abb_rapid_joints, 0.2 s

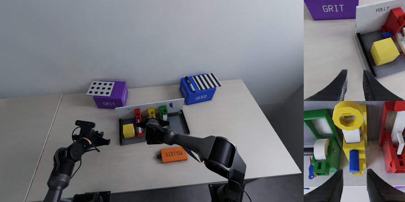R joints 57 112 -82 -46 52 -96, 351 10 149, 67 -3 -74, 4 100 -1, 30. L joints 3 55 -35 -21 33 29, 266 272 206, 69 -15 -70, -22 -98 0, 21. Camera -77 17 874, 62 -1 -79, -6 -100 -3
T_ROB_R: MoveAbsJ [57.1,111.7,-82.4,-46.2,51.6,-96.0], vmax, fine, tool0;
T_ROB_R: g_MoveTo 30.1;
T_ROB_L: MoveAbsJ [2.6,55.0,-35.0,-20.9,33.4,29.2], vmax, fine, tool0;
T_ROB_L: g_MoveTo 21.5;

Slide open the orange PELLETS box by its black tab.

T_ROB_R: MoveAbsJ [57.3,111.1,-82.9,-45.3,52.6,-96.8], vmax, fine, tool0;
T_ROB_R: g_MoveTo 30.7;
T_ROB_L: g_MoveTo 22.7;
